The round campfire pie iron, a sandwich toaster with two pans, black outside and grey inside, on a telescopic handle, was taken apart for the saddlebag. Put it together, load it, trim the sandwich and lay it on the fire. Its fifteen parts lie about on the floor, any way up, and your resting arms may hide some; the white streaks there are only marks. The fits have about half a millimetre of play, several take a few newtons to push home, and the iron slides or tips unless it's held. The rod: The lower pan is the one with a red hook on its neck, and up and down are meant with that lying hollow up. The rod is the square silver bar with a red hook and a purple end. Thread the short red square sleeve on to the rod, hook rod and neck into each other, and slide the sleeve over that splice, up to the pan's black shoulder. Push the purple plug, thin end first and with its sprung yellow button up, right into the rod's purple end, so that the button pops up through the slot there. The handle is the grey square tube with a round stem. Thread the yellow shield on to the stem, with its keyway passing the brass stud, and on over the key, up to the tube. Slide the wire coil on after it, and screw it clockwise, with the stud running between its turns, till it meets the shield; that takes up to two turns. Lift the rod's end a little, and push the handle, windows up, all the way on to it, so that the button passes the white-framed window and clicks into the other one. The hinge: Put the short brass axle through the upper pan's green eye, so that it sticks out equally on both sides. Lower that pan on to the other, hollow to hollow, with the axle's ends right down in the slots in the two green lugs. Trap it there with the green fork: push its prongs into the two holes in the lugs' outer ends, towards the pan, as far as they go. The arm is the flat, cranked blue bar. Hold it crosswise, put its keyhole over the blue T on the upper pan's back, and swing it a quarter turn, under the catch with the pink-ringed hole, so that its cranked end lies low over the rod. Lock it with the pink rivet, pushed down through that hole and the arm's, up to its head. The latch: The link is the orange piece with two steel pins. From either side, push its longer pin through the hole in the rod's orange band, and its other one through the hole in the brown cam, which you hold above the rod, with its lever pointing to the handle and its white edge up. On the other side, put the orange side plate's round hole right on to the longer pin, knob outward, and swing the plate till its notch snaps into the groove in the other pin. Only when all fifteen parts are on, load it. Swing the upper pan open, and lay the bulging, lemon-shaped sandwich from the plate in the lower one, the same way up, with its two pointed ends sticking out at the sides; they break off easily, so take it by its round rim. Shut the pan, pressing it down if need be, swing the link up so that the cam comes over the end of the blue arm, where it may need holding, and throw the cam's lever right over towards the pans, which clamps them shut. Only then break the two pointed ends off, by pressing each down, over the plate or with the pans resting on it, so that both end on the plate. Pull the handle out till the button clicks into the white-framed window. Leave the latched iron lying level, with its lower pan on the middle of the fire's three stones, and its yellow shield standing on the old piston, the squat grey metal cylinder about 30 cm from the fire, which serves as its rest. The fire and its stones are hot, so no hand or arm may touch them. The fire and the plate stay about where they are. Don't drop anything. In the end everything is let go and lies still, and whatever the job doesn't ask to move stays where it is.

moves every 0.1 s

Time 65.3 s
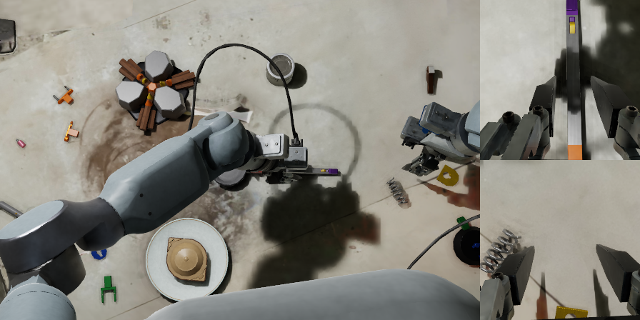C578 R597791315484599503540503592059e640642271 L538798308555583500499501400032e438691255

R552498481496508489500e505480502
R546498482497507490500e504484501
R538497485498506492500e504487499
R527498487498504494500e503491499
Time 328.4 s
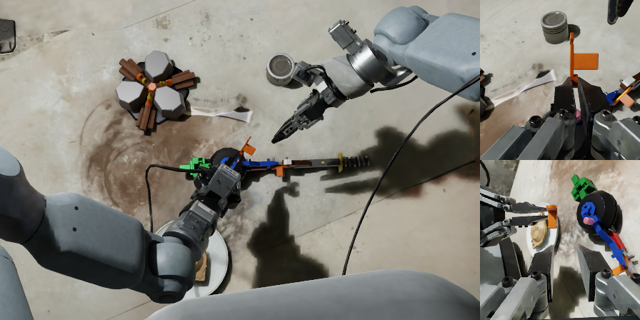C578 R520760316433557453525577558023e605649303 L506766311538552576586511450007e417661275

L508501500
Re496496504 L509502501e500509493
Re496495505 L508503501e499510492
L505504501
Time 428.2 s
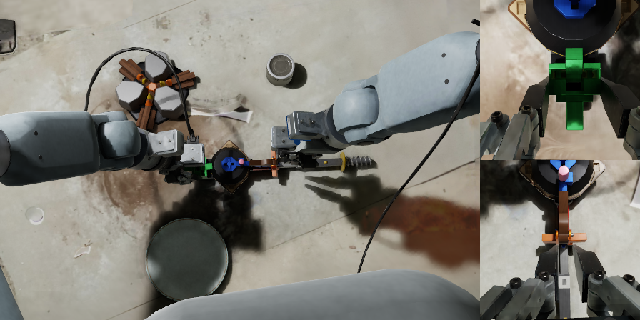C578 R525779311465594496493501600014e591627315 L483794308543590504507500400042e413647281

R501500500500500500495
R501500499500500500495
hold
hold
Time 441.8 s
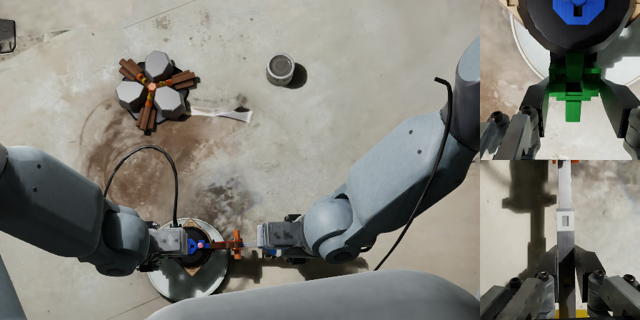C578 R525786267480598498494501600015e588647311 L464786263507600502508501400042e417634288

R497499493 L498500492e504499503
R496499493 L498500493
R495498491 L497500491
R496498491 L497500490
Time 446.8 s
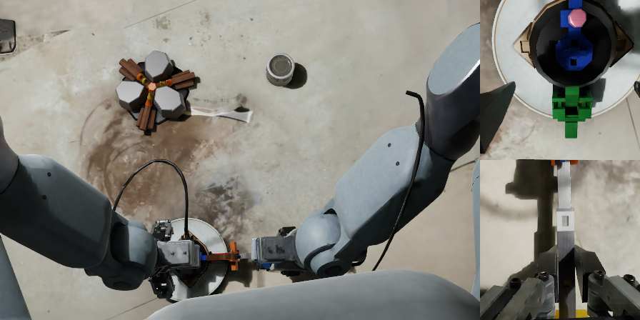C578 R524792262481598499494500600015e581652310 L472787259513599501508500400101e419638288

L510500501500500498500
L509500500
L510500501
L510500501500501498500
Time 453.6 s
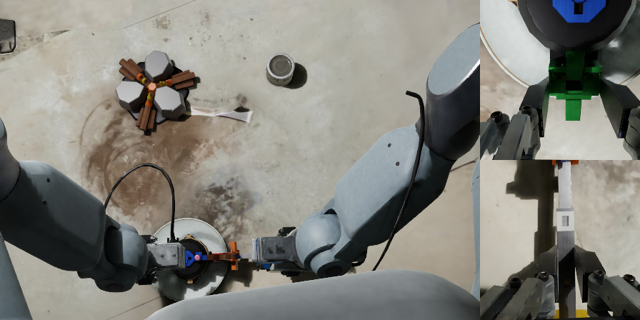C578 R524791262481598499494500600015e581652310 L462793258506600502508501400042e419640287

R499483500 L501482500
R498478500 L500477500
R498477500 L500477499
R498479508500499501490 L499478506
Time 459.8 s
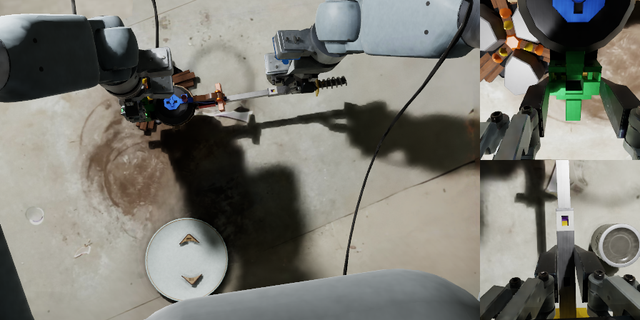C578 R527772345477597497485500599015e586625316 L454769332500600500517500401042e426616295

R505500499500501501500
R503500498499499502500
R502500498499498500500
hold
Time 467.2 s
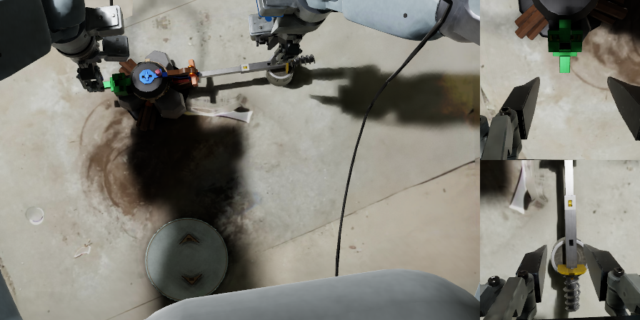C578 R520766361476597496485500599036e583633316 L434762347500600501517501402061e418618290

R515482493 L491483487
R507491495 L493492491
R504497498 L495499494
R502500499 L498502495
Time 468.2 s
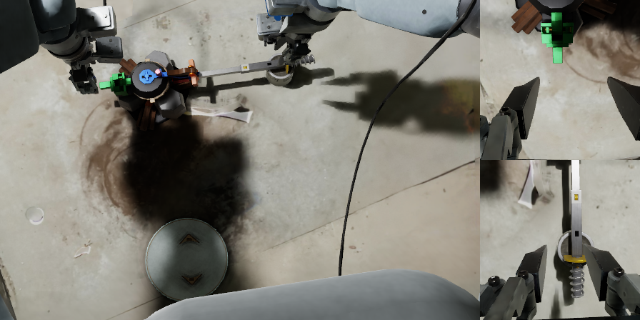C578 R522763359476597495484501599036e588629315 L432759345500600501517501401061e415614289

R503500501 L498502498
R502500501 L499502498
R502500501
R503500501
R503500501
R502500501
R502500501
R502500501
R502500501
R503500501
R502500501
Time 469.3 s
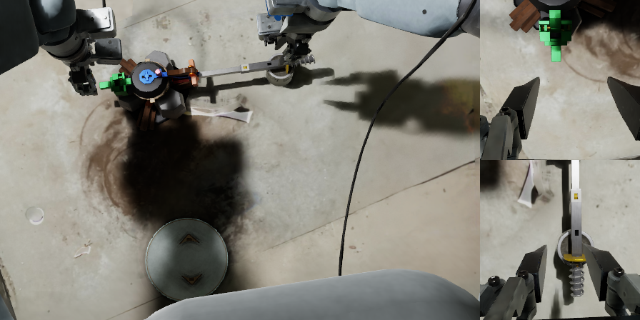C578 R522763359476597496484501599036e588629315 L432759344500600500517500401061e415614289

hold
hold
hold
hold
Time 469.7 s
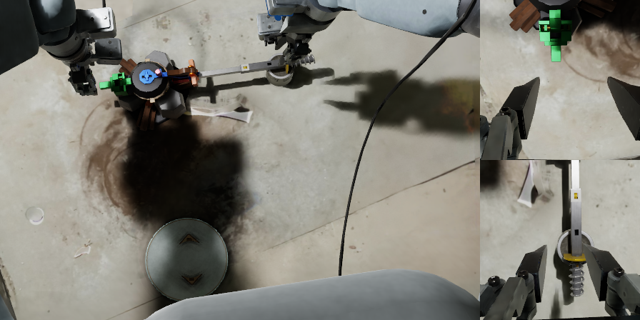C578 R522763359476597496484501599036e588629315 L432759344500600500517500401061e415614289

done
